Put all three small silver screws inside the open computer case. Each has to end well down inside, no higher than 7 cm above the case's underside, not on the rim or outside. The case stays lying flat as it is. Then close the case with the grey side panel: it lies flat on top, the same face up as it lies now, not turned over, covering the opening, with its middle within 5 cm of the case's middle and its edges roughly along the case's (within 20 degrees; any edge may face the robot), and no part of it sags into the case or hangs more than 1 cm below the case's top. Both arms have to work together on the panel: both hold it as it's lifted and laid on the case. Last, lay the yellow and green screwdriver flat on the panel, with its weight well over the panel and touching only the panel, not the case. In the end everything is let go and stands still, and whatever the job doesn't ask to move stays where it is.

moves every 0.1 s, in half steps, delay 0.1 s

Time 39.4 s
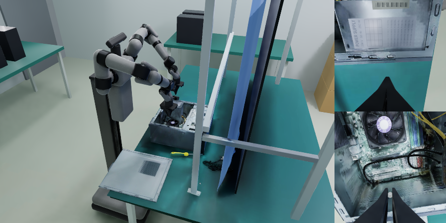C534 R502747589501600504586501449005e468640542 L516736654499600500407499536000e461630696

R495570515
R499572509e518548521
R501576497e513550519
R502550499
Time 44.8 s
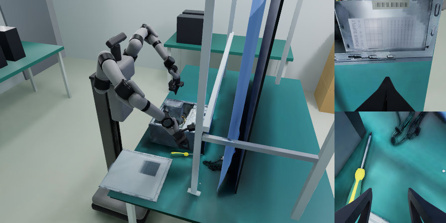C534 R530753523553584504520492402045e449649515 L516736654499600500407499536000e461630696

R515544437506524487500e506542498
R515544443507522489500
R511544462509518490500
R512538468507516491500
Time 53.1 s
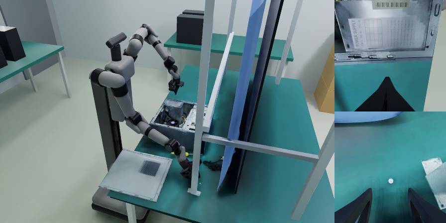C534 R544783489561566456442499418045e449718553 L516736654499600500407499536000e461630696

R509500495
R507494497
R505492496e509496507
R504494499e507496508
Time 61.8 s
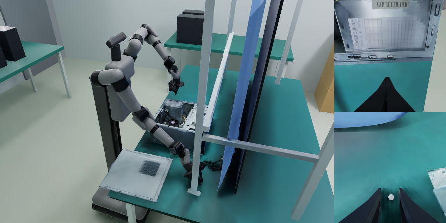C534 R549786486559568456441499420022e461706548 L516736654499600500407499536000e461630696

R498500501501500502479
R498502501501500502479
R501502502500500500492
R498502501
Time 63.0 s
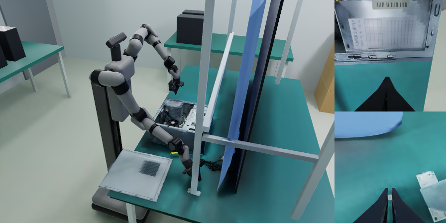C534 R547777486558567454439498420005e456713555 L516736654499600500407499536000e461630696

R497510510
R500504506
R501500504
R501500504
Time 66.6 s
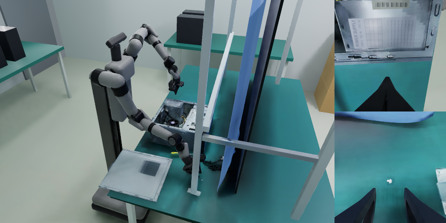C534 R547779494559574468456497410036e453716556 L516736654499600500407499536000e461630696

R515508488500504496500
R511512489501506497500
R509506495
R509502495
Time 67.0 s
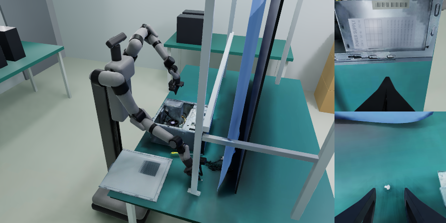C534 R549781492560573467454498411036e456713554 L516736654499600500407499536000e461630696

R509504495
R506506493
R506506493500504500500
R503504490
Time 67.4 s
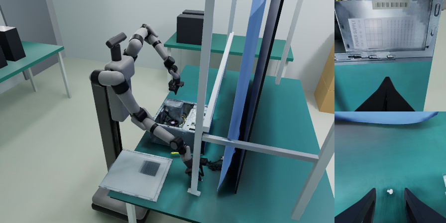C534 R550783492560573468453499412036e458711553 L516736654499600500407499536000e461630696

R503502490
R502500493
R500500494
R499498496
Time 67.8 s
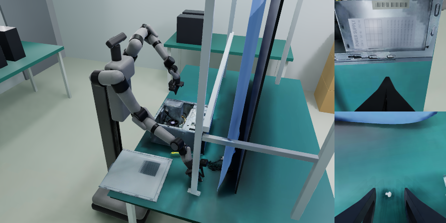C534 R551783491560573467453499412036e459709551 L516736654499600500407499536000e461630696

R500498496
hold
R499500496
hold
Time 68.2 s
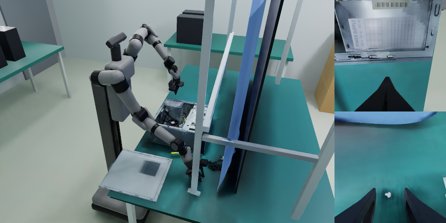C534 R551783491559573467452499412036e459709551 L516736654499600500407499536000e461630696

hold
R500502500499500498494
R501506502499500498494
R500510504500500500490
R498514507501500502494
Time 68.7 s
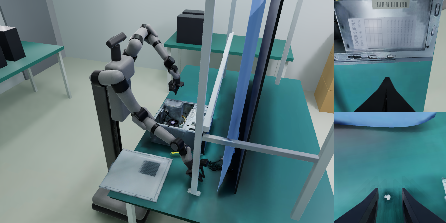C534 R551785492560573467452499412024e459709550 L516736654499600500407499536000e461630696

R501510502500500500494
R503504501
R500504500
R500506500
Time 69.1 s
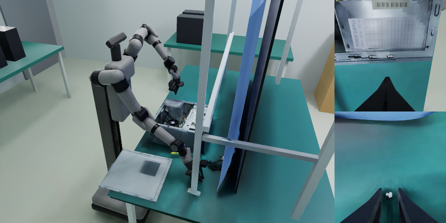C534 R551786492560572466452499412020e460708550 L516736654499600500407499536000e461630696

R500506500
hold
hold
hold
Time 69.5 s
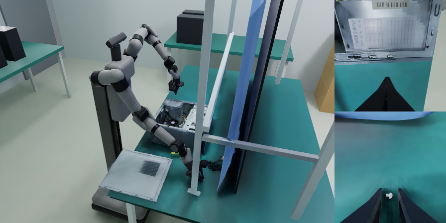C534 R551786492560572466452499412020e460707549 L516736654499600500407499536000e461630696

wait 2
R499502503
R499502503500500500495
R501500502500500500495
R499504503501500502494
R499502503500500500495
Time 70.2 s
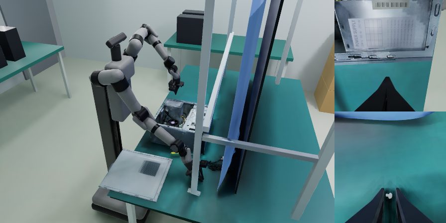C534 R551786491560573466452499412012e460707549 L516736654499600500407499536000e461630696

R499502503500500500495
R500504504500500500495
R501500502501500502495
R501500504500500500495
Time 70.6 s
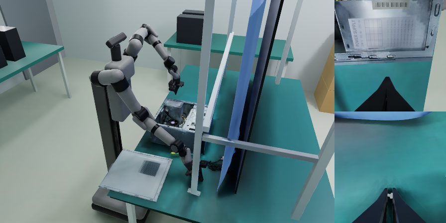C534 R551786491560572466452498412006e460707549 L516736654499600500407499536000e461630696

R501500502500500500495
R498502501502500499507
hold
hold
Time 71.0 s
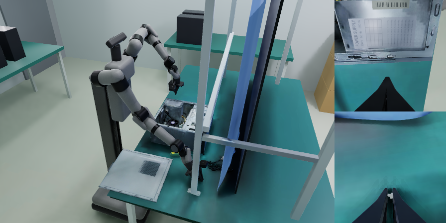C534 R551786491560572465452498413007e460707549 L516736654499600500407499536000e461630696

hold
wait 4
R499498503
R499494503
R497490503
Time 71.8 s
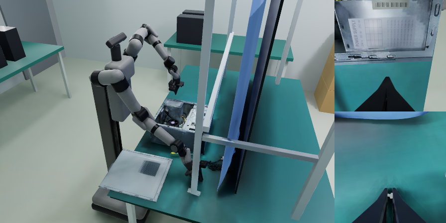C534 R550786491560573466451499413007e459709550 L516736654499600500407499536000e461630696

R500486504
R500484504
R500484504
R501490502
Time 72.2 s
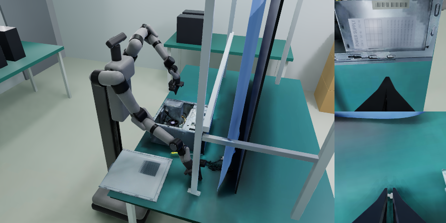C534 R549784492559573466451499413007e457711553 L516736654499600500407499536000e461630696

R504494500
R506494500
R506492498
R506492498
R506492500
R506494500
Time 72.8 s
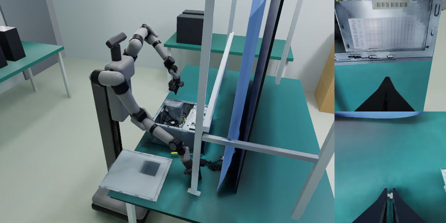C534 R549784492559573466451499413007e457712554 L516736654499600500407499536000e461630696

R506494498
R503496497
R503496497
hold
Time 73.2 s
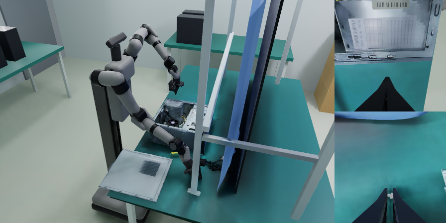C534 R549783492560573466451499413007e457712554 L516736654499600500407499536000e461630696

hold
hold
R495494504499494503500
R489488511500490504500
R477480519502482506500
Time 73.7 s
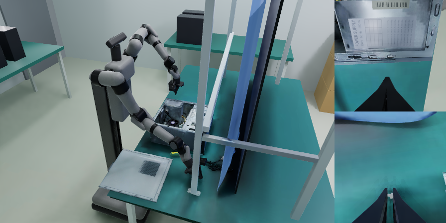C534 R550780494562573470457499410007e453715554 L516736654499600500407499536000e461630696

R462482525503478507500
R449478530502472512500
R445472535503466514500
R445466535502464512500
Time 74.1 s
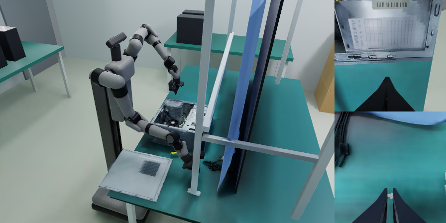C534 R543772502563577485479499402007e442721552 L516736654499600500407499536000e461630696

R444464532500464513500
R448472528500468513500
R456476520500474511500
R469484514499482509500
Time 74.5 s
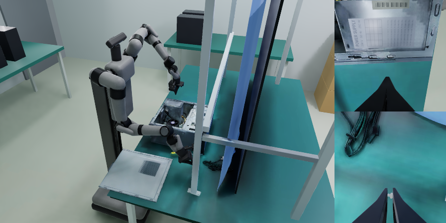C534 R536766507560580498499498400007e432724545 L516736654499600500407499536000e461630696

R479490512500488506500
R488498507
R494500502
R497502503
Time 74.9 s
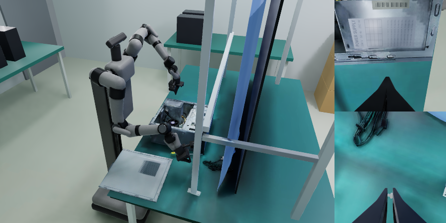C534 R534764508558582500504498400007e429724541 L516736654499600500407499536000e461630696

R497502503
R496504506
R496504506
hold
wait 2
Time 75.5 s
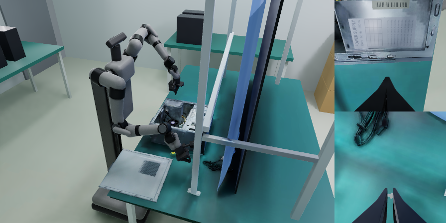C534 R533765509558582501504498400007e429723540 L516736654499600500407499536000e461630696

Re492490473
Re485478448
R499496485e486468433
R501496485e489462430
R498500488e488456428
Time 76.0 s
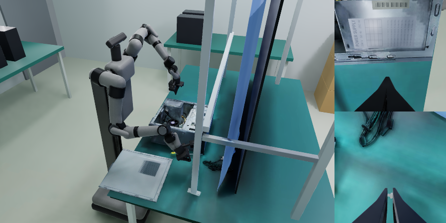C534 R534765512558581505505502400007e427719531 L516736654499600500407499536000e461630696

R494500483494502500500e487448426
R490498472492504501500e490440422
R492498478494504502500e495430419
R493502492e500416415
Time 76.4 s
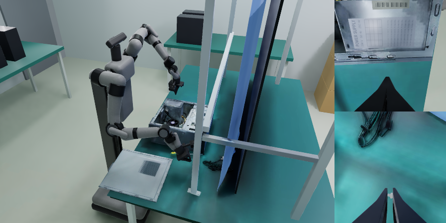C534 R534764510558581503506499400007e426713523 L516736654499600500407499536000e461630696

R493502492e504400409
R490498480497506503500e511388409
R487496471497510503500e516384417
R484496463497512503500e518382429
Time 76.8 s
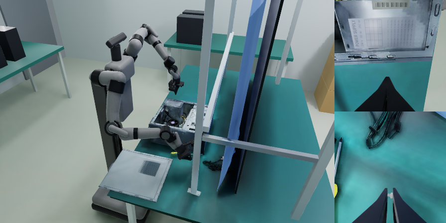C534 R536765515559581507510501401007e429700514 L516736654499600500407499536000e461630696

R481496456497514503500e523384440
R481492449494516502500e526388454
R485486442494516502500e527400469
R489484442496518501500e527410481
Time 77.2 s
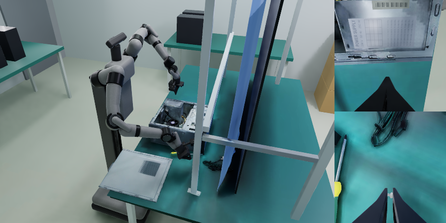C534 R535766516558581508512501401007e434685508 L516736654499600500407499536000e461630696

R488486445496518501500e529416491
R486488445496520501500e532420499
R491486446496520500500e522438502
R501480446493516498500
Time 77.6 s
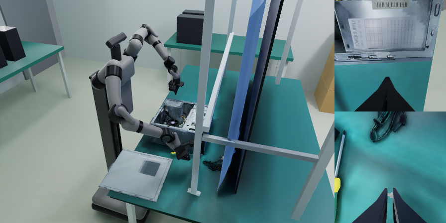C534 R532767514556582506510501400007e438675507 L516736654499600500407499536000e461630696

R507478455494514496500
R498492471497510499500
R494502483
R494504489
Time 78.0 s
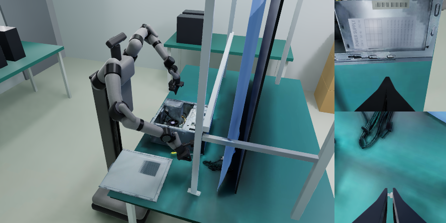C534 R533765509557582501504499400007e439672507 L516736654499600500407499536000e461630696

R499498496
R501496497
hold
R497504499
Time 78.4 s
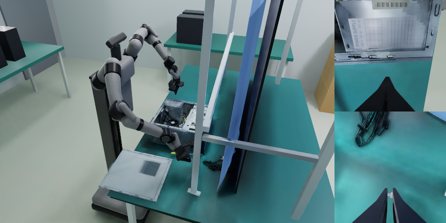C534 R533764509558582501504499400007e440671507 L516736654499600500407499536000e461630696

hold
hold
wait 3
R495492510499494503500
R492486518498490505500
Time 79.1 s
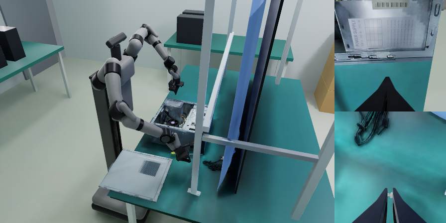C534 R533764509557582501504498400007e440670507 L516736654499600500407499536000e461630696

R487468539493482511500
R478458549490474514500
R477446558489470517500
R477442558489468517500
